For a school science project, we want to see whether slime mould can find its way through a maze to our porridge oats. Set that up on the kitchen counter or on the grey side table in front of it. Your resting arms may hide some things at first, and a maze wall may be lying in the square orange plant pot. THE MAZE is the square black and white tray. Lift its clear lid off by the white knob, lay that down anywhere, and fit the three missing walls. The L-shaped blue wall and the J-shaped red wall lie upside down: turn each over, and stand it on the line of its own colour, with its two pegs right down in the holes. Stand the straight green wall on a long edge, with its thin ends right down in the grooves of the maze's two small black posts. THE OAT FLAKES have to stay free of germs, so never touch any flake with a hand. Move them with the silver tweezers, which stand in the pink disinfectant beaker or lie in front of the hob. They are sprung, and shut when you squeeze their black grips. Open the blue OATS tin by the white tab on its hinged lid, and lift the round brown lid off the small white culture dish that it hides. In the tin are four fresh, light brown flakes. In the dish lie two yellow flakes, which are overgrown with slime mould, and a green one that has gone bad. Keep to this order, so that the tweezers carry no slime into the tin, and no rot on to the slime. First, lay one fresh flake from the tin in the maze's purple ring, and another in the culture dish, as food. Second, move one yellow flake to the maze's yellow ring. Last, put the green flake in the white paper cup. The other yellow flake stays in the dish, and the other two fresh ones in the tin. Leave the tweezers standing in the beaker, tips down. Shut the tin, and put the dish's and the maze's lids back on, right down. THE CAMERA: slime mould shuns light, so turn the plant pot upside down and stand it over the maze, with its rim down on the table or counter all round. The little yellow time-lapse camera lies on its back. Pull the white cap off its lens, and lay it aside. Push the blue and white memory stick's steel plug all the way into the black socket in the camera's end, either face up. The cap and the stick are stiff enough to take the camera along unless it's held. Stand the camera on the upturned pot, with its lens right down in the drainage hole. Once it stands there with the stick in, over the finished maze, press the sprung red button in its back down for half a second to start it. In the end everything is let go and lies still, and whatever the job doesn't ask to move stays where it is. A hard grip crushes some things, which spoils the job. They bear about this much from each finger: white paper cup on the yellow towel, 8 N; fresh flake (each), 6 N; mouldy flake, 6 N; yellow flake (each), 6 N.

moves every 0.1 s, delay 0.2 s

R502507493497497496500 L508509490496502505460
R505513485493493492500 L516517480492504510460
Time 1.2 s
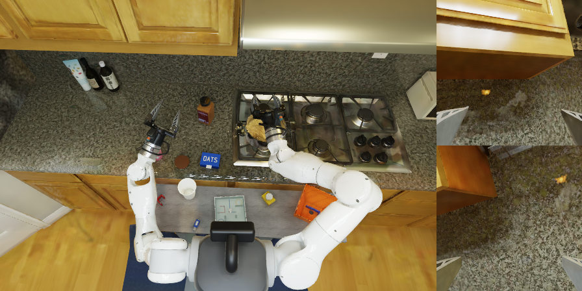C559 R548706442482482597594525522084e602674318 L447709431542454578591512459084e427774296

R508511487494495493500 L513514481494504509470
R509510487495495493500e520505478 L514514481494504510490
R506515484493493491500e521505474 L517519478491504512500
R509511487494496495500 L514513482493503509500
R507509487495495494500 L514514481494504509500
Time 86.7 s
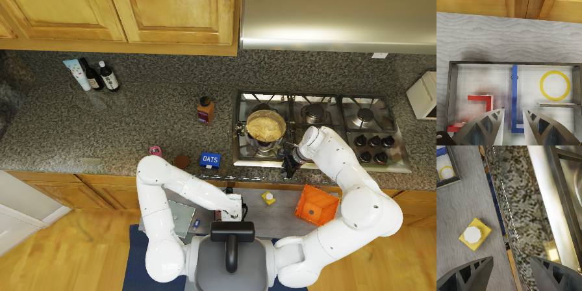C559 R570759377475597508530500595030e596656299 L510799348499594534600500502016e440698345

L481484525511494502500
L480485525511495502500
L479484526512495502500
L480485525511494503500
L480485525510494503500e505475492
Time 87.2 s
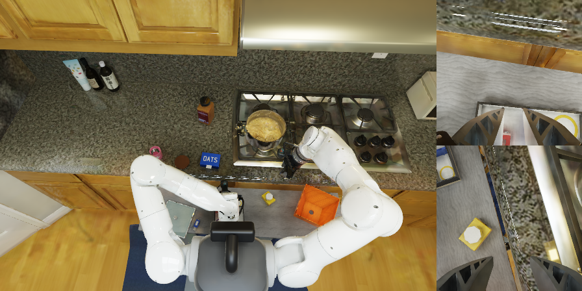C559 R570759377475597508530500595030e596656299 L503790360495587549600500510016e437691342

L481484526511494502500e506472490
L481484526511495502500
L488491514507498502500
L490493511505498501500
L490493511505497501500e507485494
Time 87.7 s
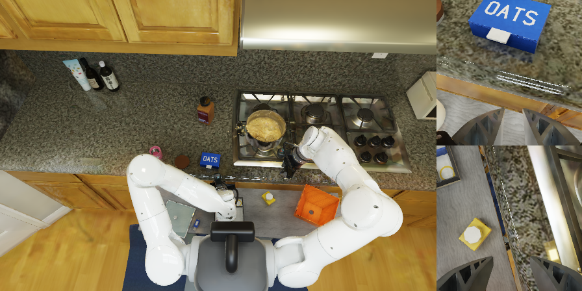C559 R570759377475597508530500595030e596656299 L494782372487576563598501520016e439682339

L490493511505497501500e509484494
L492493511505498502500
L494495509504498501500
L495496507503499501500
L495496505502499501500
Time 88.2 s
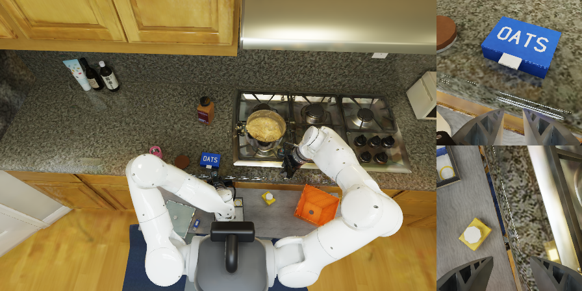C559 R570759377475597508530500595030e596656299 L490779377483571569597500524016e441677337

L495496505502499501500
L496496506503498500500e505493497
L496497505e506493497
L498498503
hold
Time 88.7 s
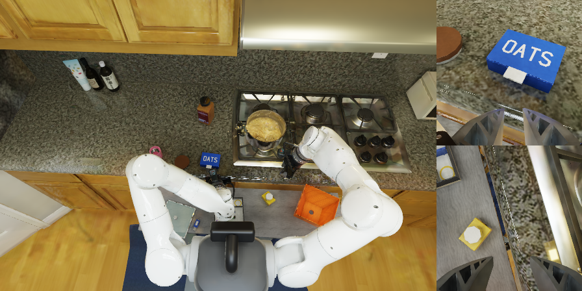C559 R570759377475597508530500595030e596656299 L488777381481567571597500526016e442675336

hold
hold
L498510511500500501493
L496520522500501501493
L495518516
L494513510
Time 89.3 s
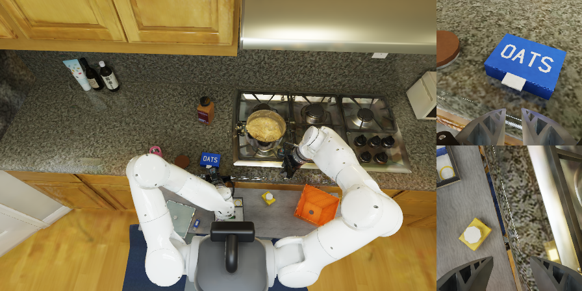C559 R570759377475597508530500595030e596656299 L488781385481567572597500525008e443676336

L496512511
L495513513
L495514513
L497498509
L498483504
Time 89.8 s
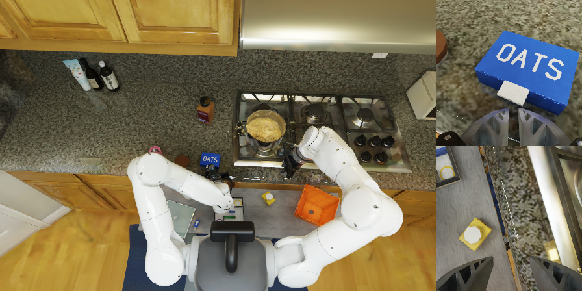C559 R570759377475597508530500595030e596656299 L486786391481567572597500525008e442679338

L501472505
L502472505
L502473508
L502474511
L502476515
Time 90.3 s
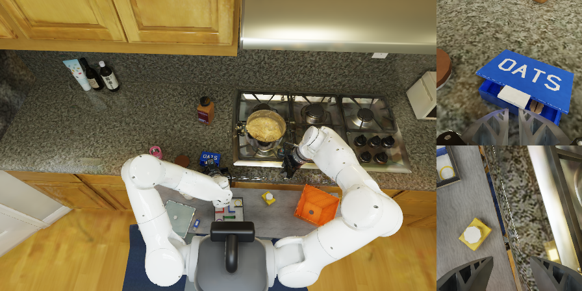C559 R570759377475597508530500595030e596656299 L486778394481567571597501525008e439676335

L503478518
L503482519e493503500
L503485519e494506501
L503490517
L502492517
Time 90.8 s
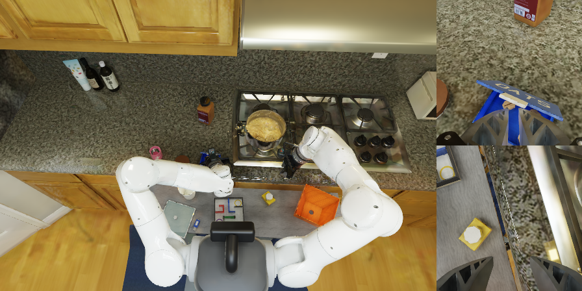C559 R570759377475597508530500595030e596656299 L487768401481567572597501525008e435674333

L502494517
L503496516
L504498516
L503500515
L503501514e501510507
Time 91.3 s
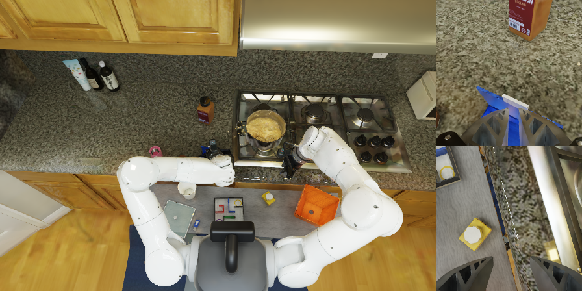C559 R570759377475597508530500595030e596656299 L488764410481567572597501525008e436676334

L503502513e500511507
L502503512
L501503511
L504495499
L505487486
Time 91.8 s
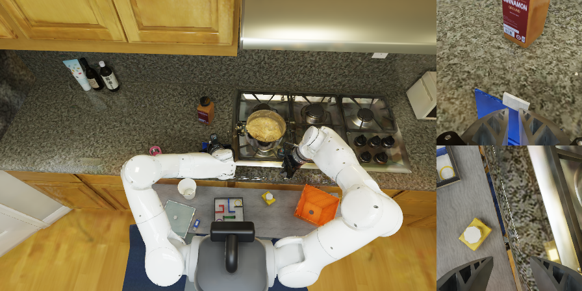C559 R570759377475597508530500595030e596656299 L489765416481567572597500526008e436678336

L505488488
L503495496
hold
hold
L486504493496502499540
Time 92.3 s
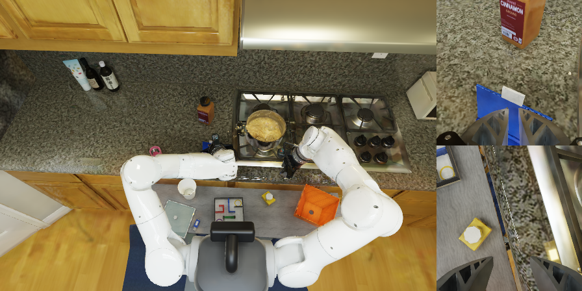C559 R570759377475597508530500595030e596656299 L491761414481567572597500525008e434677334

L473508487492505499540
L466510485491507499540
L479507490495505499540
L479507490495504499531e470513486
L475509487492507499515e464518480
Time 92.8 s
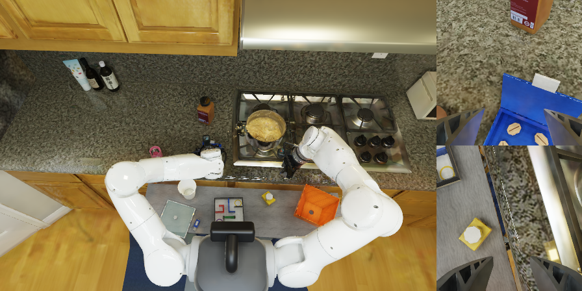C559 R570759377475597508530500595030e596656299 L480765409487574566598501518069e422679328

L468511485490506499500
L480506490494504499500
L479505491495504499500
L474508487492507499500
L468510487492506499500e473520475
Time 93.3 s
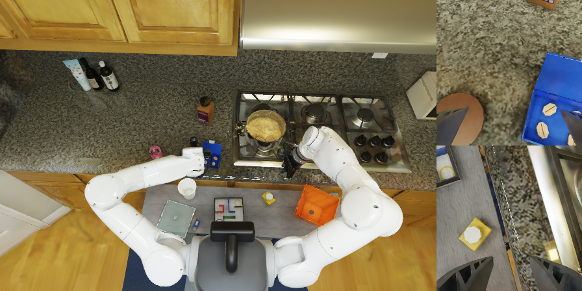C559 R570759377475597508530500595030e596656299 L469768404493582557600502508083e409684320

L478506492495503499500e482516483
L484505493495503499500
L485504493495504499500
L483504494496502499500
L486503495497502499500
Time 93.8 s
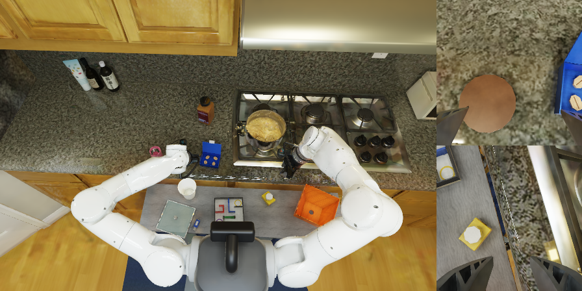C559 R570759377475597508530500595030e596656299 L458772398499588548600502498083e400691311

L490503497498502499500
L491502498498501500500
L492502497498501500500
L493502497498501500500
L493502498498501500500
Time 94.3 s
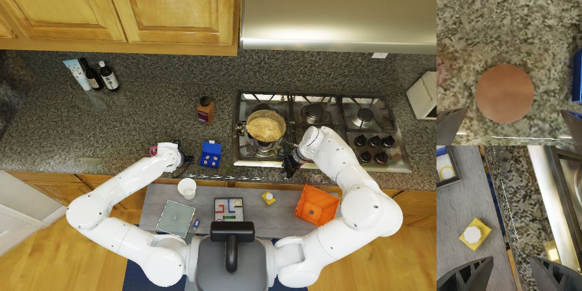C559 R570759377475597508530500595030e596656299 L453774396502590543600501494083e397693307

L493502498498502499500
L495501499
L497500500
hold
hold
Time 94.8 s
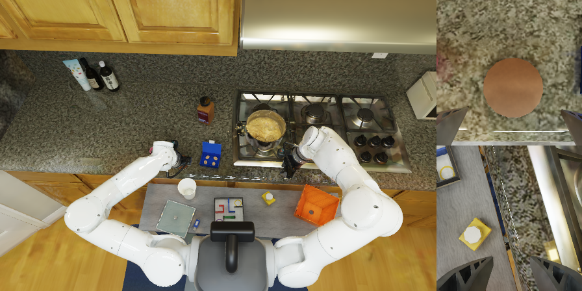C559 R570759377475597508530500595030e596656299 L450774395504592540600500492083e396695305

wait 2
L500510505500497501500
L501518508500496501500
L502520506500497500500
L500517505
L500514504
L500512504
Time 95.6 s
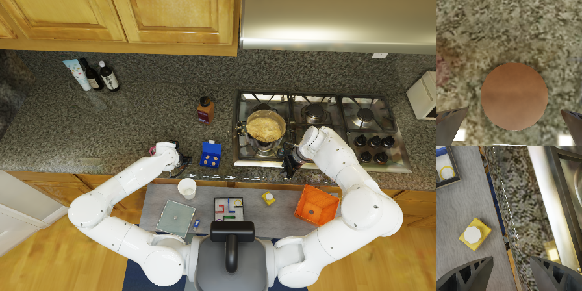C559 R570759377475597508530500595030e596656299 L450780398502591541600500496083e397695308

L501507502
L501506502
L501507502
L500508502
L500508502
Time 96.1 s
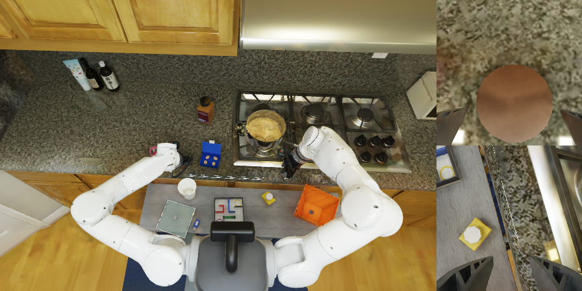C559 R570759377475597508530500595030e596656299 L450784400502591541600500497083e398696310

L501508503
L501506502
L501503500
hold
hold
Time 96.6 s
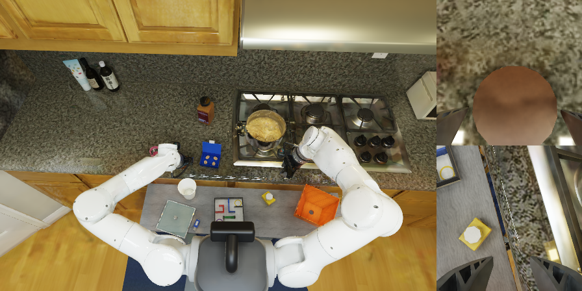C559 R570759377475597508530500595030e596656299 L450787401502591541600500497083e399696312

L500500500500500500460
L500500500500500500460
L501501500500500500460
L500501500500500500460
L500500499499500500460
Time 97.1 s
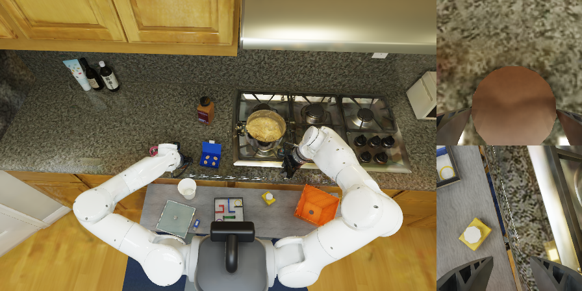C559 R570759377475597508530500595030e596656299 L450787401502591541600500497075e399696312

L500493499
L500485500
L500480502
L500478503
L503483498501508500490
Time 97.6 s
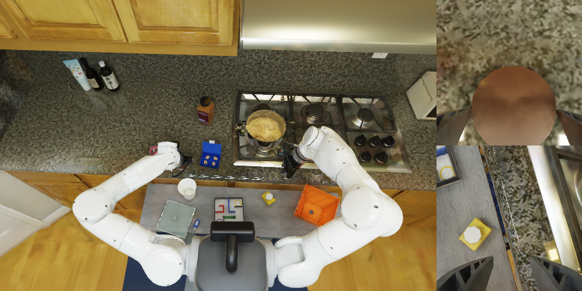C559 R570759377475597508530500595030e596656299 L450784400502592540600500497075e399695311

L506487495501515500490
L509494506501517500490
L511496520501517500490
L509500529500515500490
L507502534500513499490
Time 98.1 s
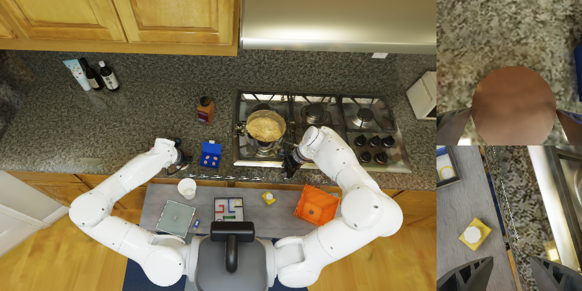C559 R570759377475597508530500595030e596656299 L454778403511591539596501472075e399695311

L506502532500510499490
L505503533499508500490e520493525
L505504535499508500490e524490527
L500504533500507500490
L498503522500504500490
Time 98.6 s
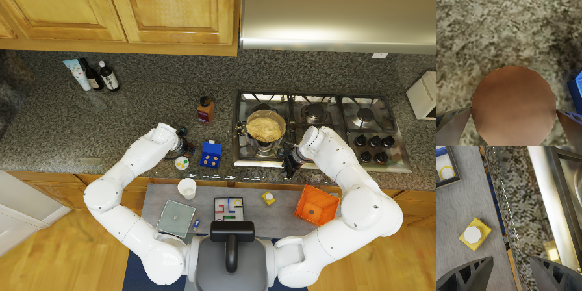C559 R570759377475597508530500595030e596656299 L458779417519591536589500454075e406695321

L500508515500502500490
L501511512500502500490e515492511
L500513510e515490510
L496509509500501501490
L498507508
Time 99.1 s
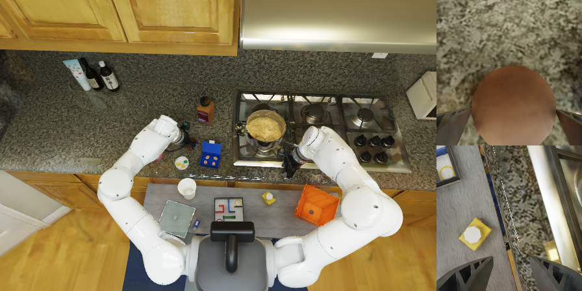C559 R570759377475597508530500595030e596656299 L460783426522591534585499448075e414693329

L499507506500501500490
L500506505e509494505
L500505505501501500490e510492505
L498504503
L497505501
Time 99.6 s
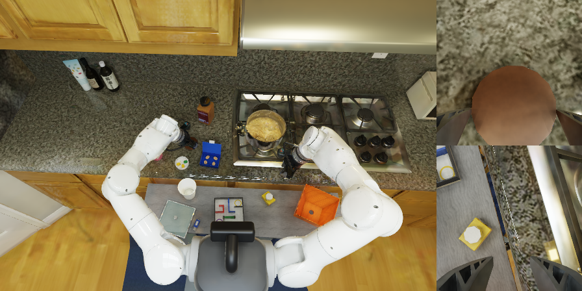C559 R570759377475597508530500595030e596656299 L460787429523591534584499446075e418692332

L500503501
hold
hold
hold
L500499501500500500514
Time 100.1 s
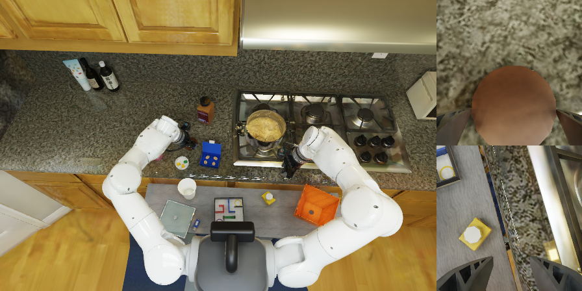C559 R570759377475597508530500595030e596656299 L459789430522591534584500446075e419691333

L500499501500500500510
L500500500500500500509
hold
hold
hold
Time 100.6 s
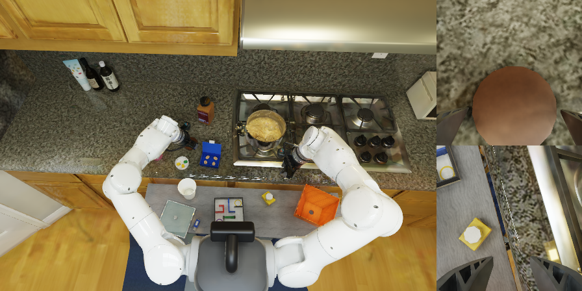C559 R570759377475597508530500595030e596656299 L459789430522591535584500446083e420690333

hold
L500485500
L500469501
L496465499501507504500
L492470496501514507500
L490475492501517508500
L489475494502517509500e511475494
L489476493501517509500e512476494
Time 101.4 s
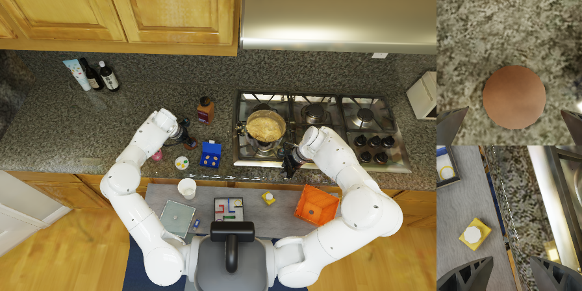C559 R570759377475597508530500595030e596656299 L457776427520593531573507432083e421683330

L487476491501517510500
L486477492501516509500
L489478491501516508500
L489480491501516509500
L488481491501517509500
